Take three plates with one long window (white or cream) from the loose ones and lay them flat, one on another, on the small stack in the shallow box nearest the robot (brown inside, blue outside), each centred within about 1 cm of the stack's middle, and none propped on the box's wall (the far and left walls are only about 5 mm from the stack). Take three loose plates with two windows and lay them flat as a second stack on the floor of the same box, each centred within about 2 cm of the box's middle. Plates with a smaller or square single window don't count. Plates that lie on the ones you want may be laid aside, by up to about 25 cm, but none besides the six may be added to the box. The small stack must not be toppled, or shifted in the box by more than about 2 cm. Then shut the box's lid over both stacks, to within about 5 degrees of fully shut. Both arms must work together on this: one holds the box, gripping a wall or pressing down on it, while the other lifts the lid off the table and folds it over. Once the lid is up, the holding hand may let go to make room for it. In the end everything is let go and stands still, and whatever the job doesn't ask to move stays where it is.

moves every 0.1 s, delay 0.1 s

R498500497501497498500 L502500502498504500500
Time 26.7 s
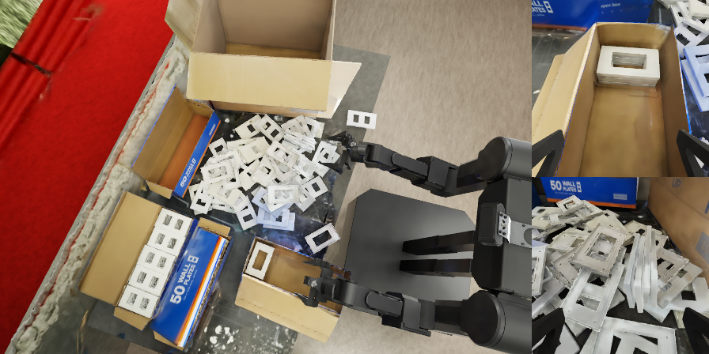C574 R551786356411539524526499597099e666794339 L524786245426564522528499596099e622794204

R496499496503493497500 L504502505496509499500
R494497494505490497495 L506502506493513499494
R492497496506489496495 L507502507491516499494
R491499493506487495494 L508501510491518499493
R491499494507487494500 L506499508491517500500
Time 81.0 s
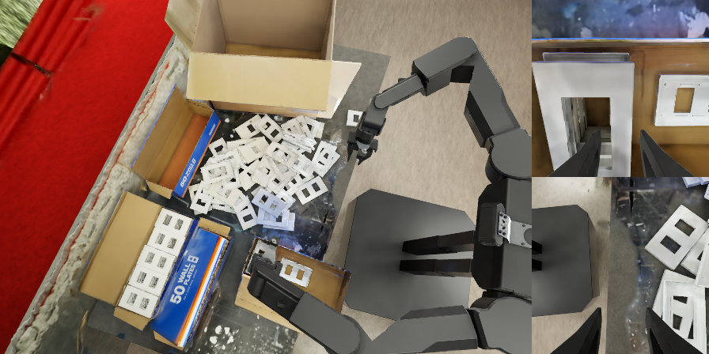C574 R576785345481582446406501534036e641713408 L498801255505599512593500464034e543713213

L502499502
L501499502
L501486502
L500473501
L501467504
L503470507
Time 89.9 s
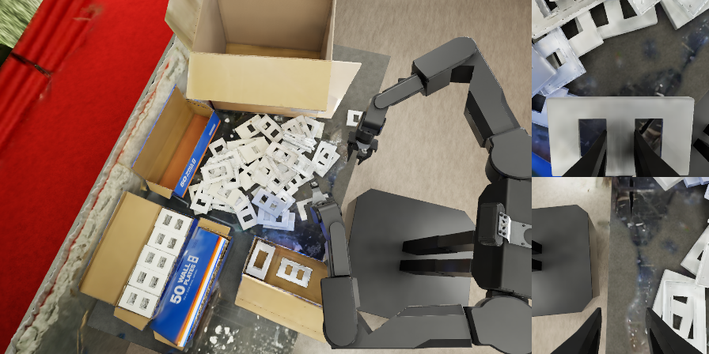C574 R576785345481582446406501534036e641713408 L540790304493596528597500525022e546730213

L486492466501511501490
L482494463501509501490
L485496462500511500490
L482497463499509501490
L479496462500508501490
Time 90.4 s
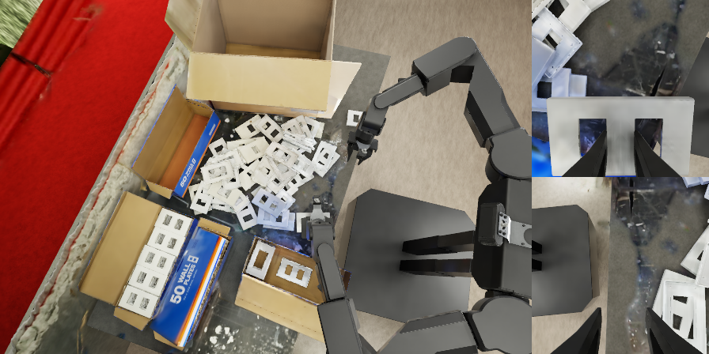C574 R576785345481582446406501534036e641713408 L538789289501595530600499500022e547724199

L480496462500510501490
L479496462499508502490e507492475
L478496461499508502490e507493477
L481495464501510501490
L480497465500508502490
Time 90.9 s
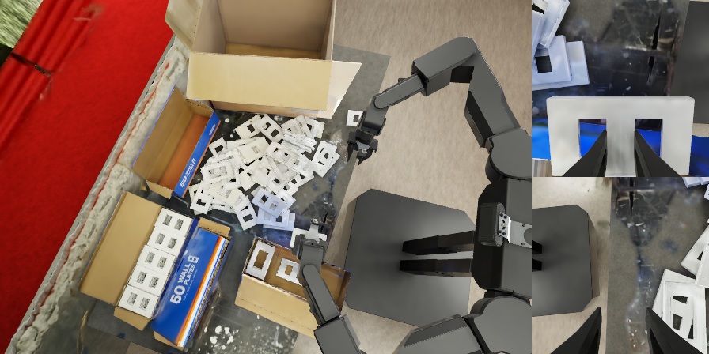C574 R576785345481582446406501534036e641713408 L533790271509595528596499473022e550719189

L478494464500505502490
L479493462500507502490
L480494466500504501490
L480496468
L481498468501498502490
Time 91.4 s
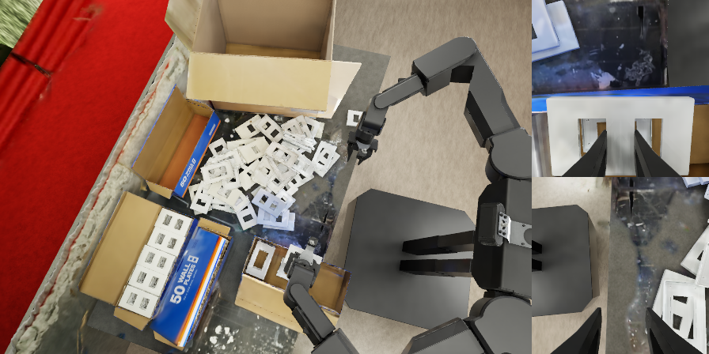C574 R576785345481582446406501534036e641713408 L528790258513596526592498461022e552717183

L484511472501497502490e510511484
L488524479501496501490e508521491
L499534491501497498490
L500530496
L497520503
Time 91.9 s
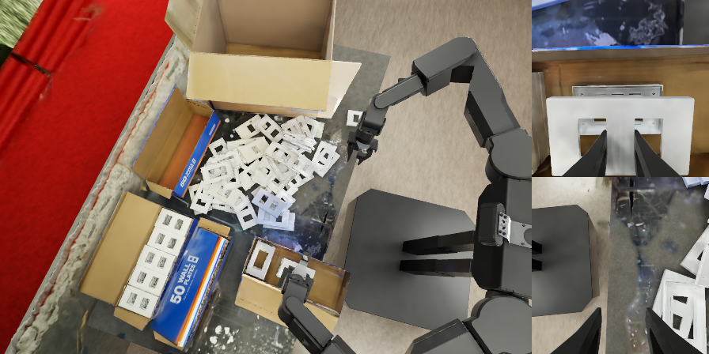C574 R576785345481582446406501534036e641713408 L523800247511596526593499463022e555722180

L498514507
L499512505
L499510503
L498508504
L499507504
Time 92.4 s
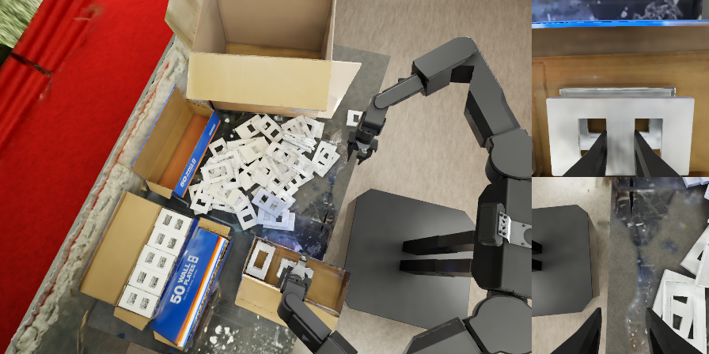C574 R576785345481582446406501534036e641713408 L523809247511596526593499463022e555727182

L499506504
L499505504
L499505504
L499505504
L499502504
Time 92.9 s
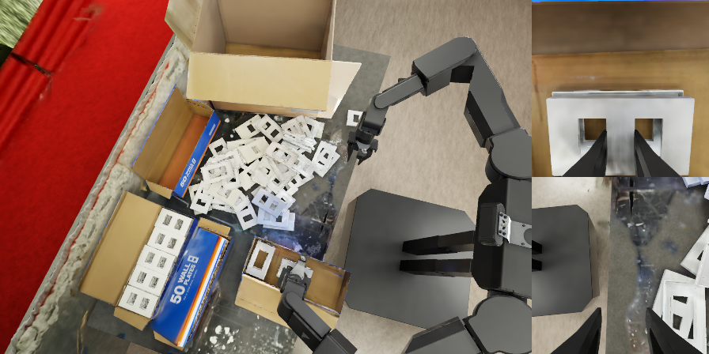C574 R576785345481582446406501534036e641713408 L523812247511596526593499463022e555729183

L499500504
L498498504
L499498504
L498498504
L499498504
L499499503
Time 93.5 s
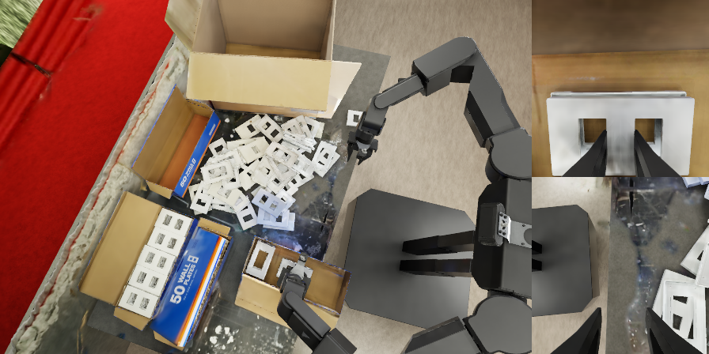C574 R576785345481582446406501534036e641713408 L523812248511596527593500463022e555729183

hold
hold
hold
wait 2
L500500500500500500518
L500500500500500500518
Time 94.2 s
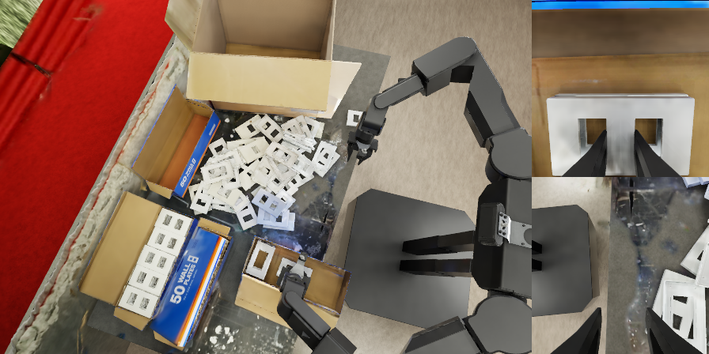C574 R576785345481582446406501534036e641713408 L523812248511596527593500463023e555730183

L501500500500500500514
hold
hold
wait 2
L501486500
L500472500
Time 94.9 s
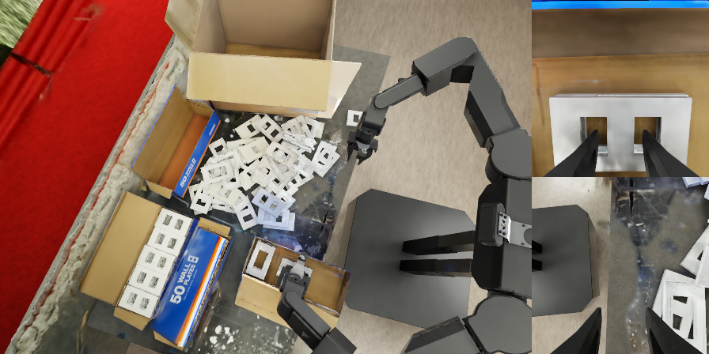C574 R576785345481582446406501534036e641713408 L523812248511596527593499464038e555729183

L498454501
L492441497501500503500
L490450500500499504500
L494466506499498502500
L497482512498492500507
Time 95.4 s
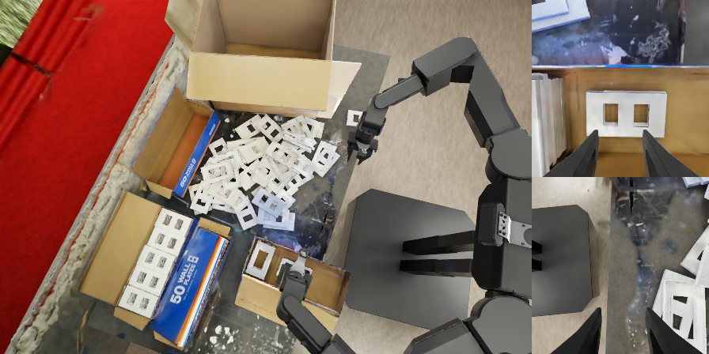C574 R576785345481582446406501534036e641713408 L522792251510595529594500466038e554720180

L496489514496486500507
L496492521497485500510
L496494529498486501507e494506514
L497497532497486500510e493510518
L498498535499486499507
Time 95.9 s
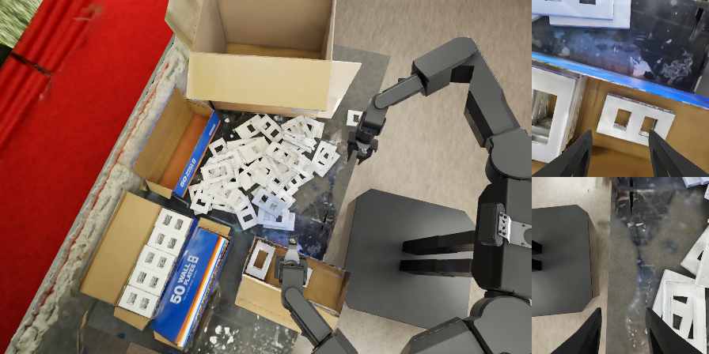C574 R576785345481582446406501534036e641713408 L516788261501597524600499499052e551720185

L498501534499486499509
L497499533499485499507
L497499532498484499510
L496499532498484499507
L496500533499485499509
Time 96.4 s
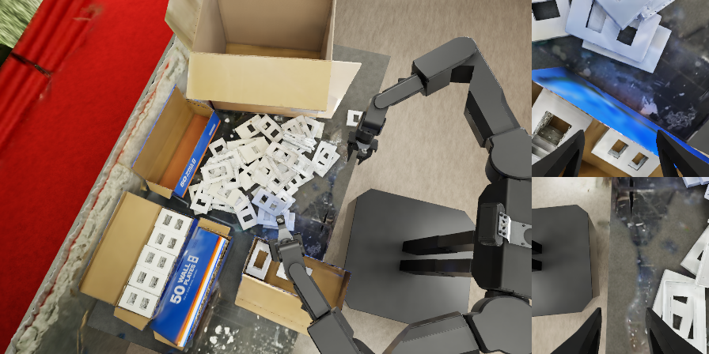C574 R576785345481582446406501534036e641713408 L513788274495598520596500527064e548723196

L494501532498484499507
L492502529498483499509
L491502529498482499507
L491502528497482499510e495495538
L490502528497483499507e495492541
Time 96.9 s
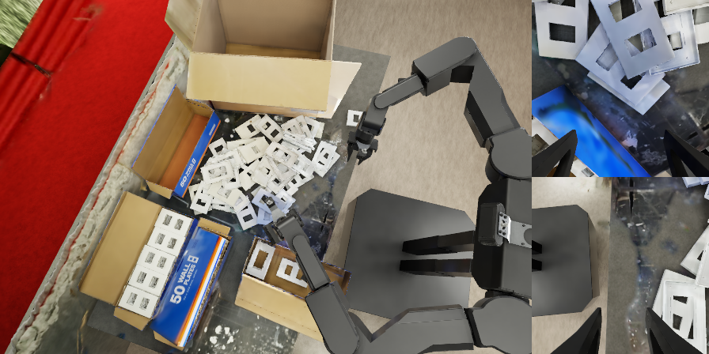C574 R576785345481582446406501534036e641713408 L510789291492599514581498559079e546726214

L488500525495484501509
L486497524496482501507
L489499520497482501510
L489501518497482501507
L489503516497489500500e503491533
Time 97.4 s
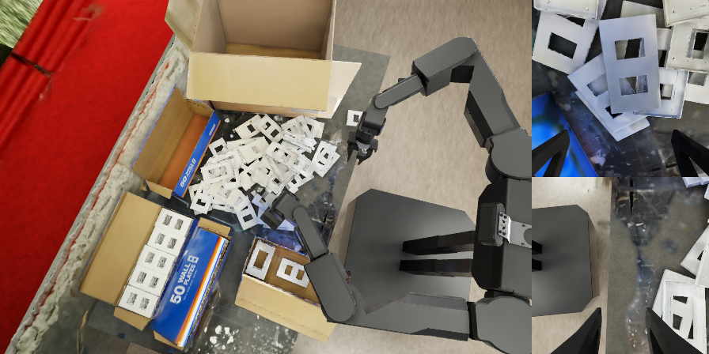C574 R576785345481582446406501534036e641713408 L506791303489599506559502581092e545726232

L490505515498495501500e503491529
L488503509498497503500
L489501504
L491503501
L494504501
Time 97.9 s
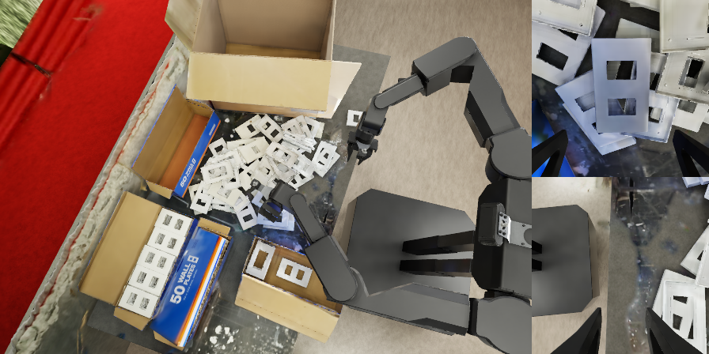C574 R576785345481582446406501534036e641713408 L504794309489599505555502584092e547725242

L496506501
L497507501
L498509500e502497509
L499510500e502497509
L496505497
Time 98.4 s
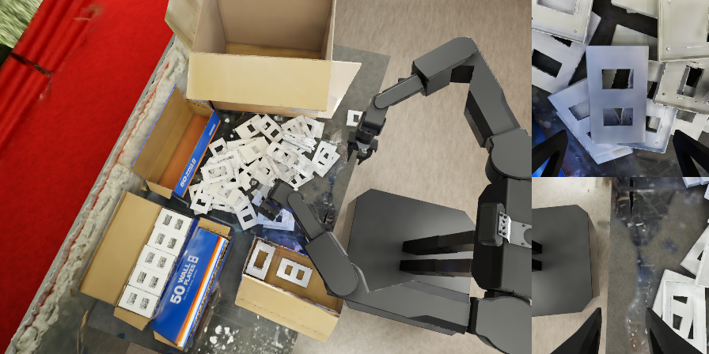C574 R576785345481582446406501534036e641713408 L504798310490599505555502584092e548725245

L496500499
L497499498
L497498499
L497498499
L497498499
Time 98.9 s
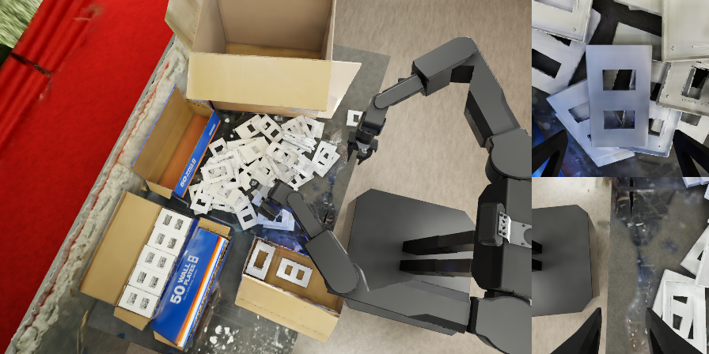C574 R576785345481582446406501534036e641713408 L503798310489599504554502584092e548725246

L498499500
L498498500
L498498500
L498497500
L499498500
hold
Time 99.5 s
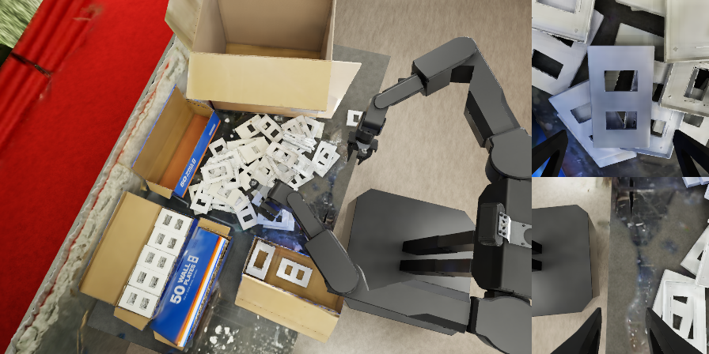C574 R576785345481582446406501534036e641713408 L503798310489599504555503584092e548725246

hold
hold
L503508499501500501500
L504514498501500503500
L507519496501501502500
L511520495500501501500
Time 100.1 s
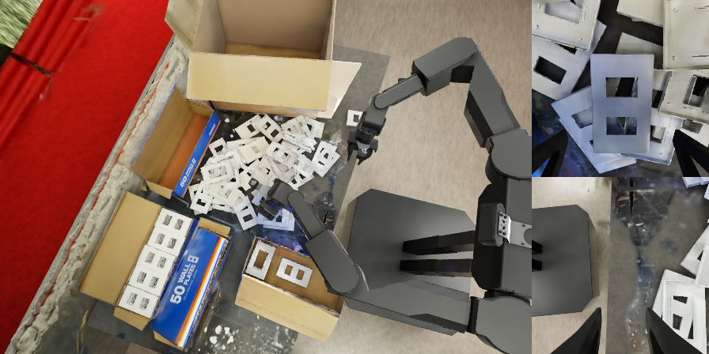C574 R576785345481582446406501534036e641713408 L502799311485599506554504584092e548725246

L507518492
L502514491
L500513490
L501515490
L501516490
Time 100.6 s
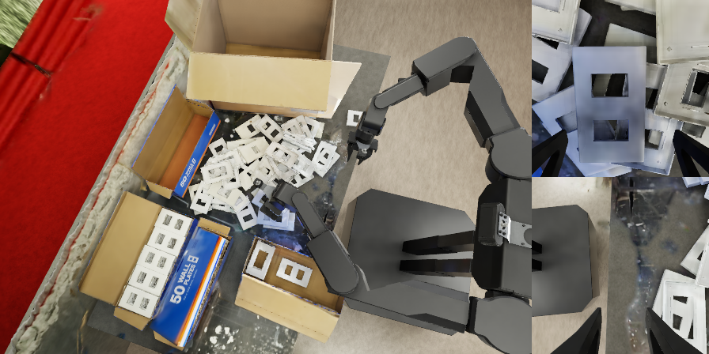C574 R576785345481582446406501534036e641713408 L505803312483598507555504583092e549729246

L500517489
L499513490
L500510491
L500507493
L500507493
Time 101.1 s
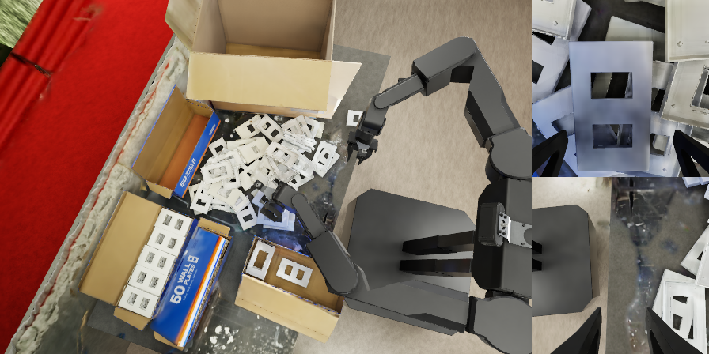C574 R576785345481582446406501534036e641713408 L505806311483598506555504583092e549730246

L500507493
L500507493
L500506493
L499504494
L498502495
L498501497
hold
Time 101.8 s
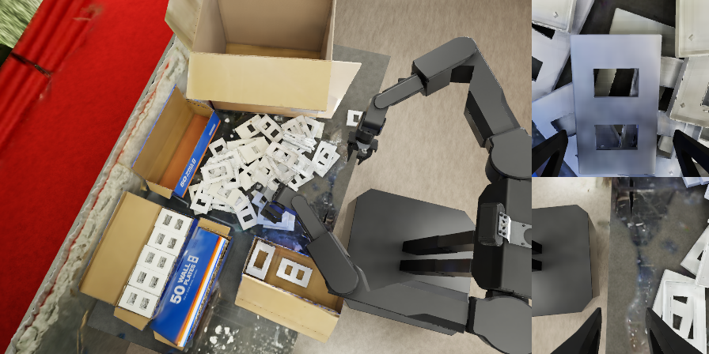C574 R576785345481582446406501534036e641713408 L505807309484599506555504584092e549731245

hold
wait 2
L500500500501500500466
L500500500501500500466
L501500500500500499478
L502499502500501499491
